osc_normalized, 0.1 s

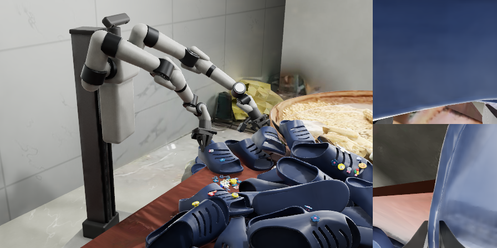R 370 76 59, 16 -59 -79, 75 59 -29, 7. L 606 303 85, 56 -3 -83, -54 75 -39, 61. Camera 934 -1642 844, -33 88 -34, 94 35 0

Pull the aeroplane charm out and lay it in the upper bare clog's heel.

[0.000, 0.000, 0.000, 0.000, 0.000, 0.000, 1.00, 0.000, 0.000, 0.000, 0.000, 0.000, 0.000, -0.54]
